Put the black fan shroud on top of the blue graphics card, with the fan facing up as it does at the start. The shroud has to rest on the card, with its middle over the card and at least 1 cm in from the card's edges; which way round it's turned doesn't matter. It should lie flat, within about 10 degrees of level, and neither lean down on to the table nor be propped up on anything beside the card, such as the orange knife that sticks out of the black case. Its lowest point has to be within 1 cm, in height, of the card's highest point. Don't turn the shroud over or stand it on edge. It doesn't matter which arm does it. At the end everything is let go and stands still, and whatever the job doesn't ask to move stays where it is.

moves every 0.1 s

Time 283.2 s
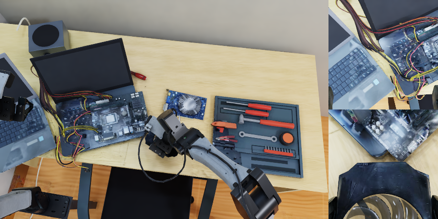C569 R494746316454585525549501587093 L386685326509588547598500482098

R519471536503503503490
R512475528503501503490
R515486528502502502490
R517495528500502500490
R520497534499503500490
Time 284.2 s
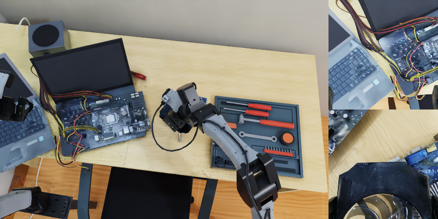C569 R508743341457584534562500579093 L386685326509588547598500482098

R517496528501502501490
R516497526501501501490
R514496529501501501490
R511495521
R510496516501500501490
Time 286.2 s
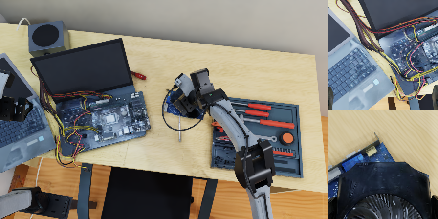C569 R519748357461584538569500572093 L386685326509588547598500482098

R501496501
hold
R499500498
R499500498
hold
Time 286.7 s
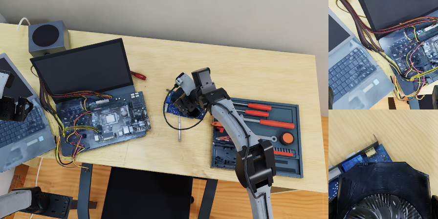C569 R519747358459583538568500573093 L386685326509588547598500482098

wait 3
R501501500
R503504501
R503507501
R504510501
R504510501
R504512501
R503512501
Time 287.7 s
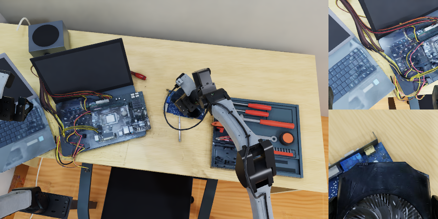C569 R520748358459583538568500573093 L386685326509588547598500482098

R503513501
R503515500
R503515500
R503515500
R503513500
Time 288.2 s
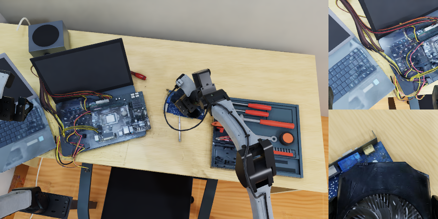C569 R520750358459583538568500574093 L386685326509588547598500482098

R503513500
R503512500
R503511500
R503511500
R503511500
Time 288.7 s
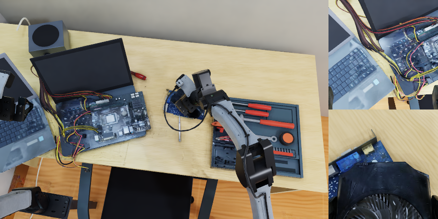C569 R520751358459583538568500573093 L386685326509588547598500482098

R503510499
R502506500
hold
hold
R500501499500500500514
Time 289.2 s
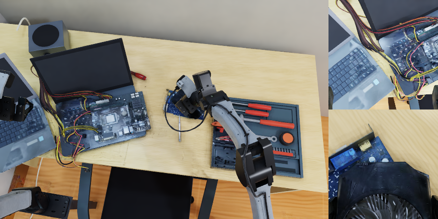C569 R521752358459583538568500573093 L386685326509588547598500482098

R500501499500500500506
R500501499500500499505
hold
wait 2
R499491502
R498484504
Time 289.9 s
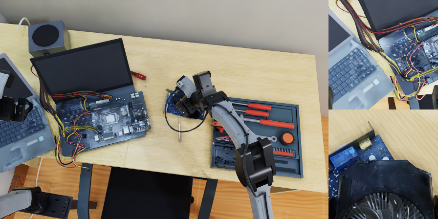C569 R521752358459583538568500573097 L386685326509588547598500482098

R500461501
R503441495
R504452492
R504464492
R503472494
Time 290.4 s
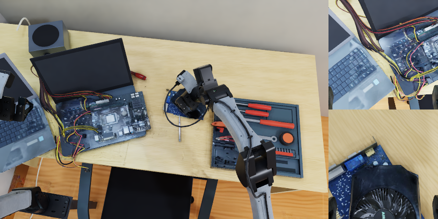C569 R521743358460584536568501573097 L386685326509588547598500482098

R502477496
R500475499503500501500
R500475500504500501500
R500476501504500501500
R499480502504501501500
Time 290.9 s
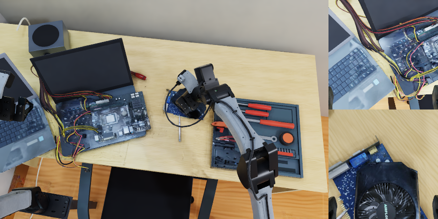C569 R521739357459584537568501573097 L386685326509588547598500482098

R499489503
R500499502
R501505501
R501506500
R500506500
R500505500
R500505500
R500505500
R500505500
R500505500
R500505500
R500505500
R500505500
R500505500
R500505499
R500505499
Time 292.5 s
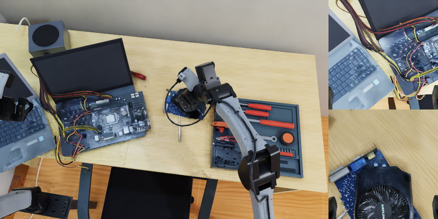C569 R521736358460583539568499573097 L386685326509588547598500482098

R500505499
R500504499
R500504499
R500503500
R500503500
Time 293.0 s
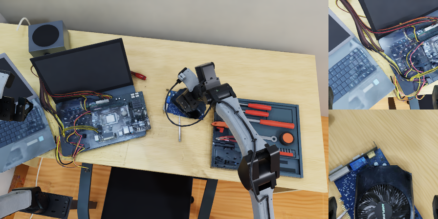C569 R521737357460583539568499573097 L386685326509588547598500482098

done
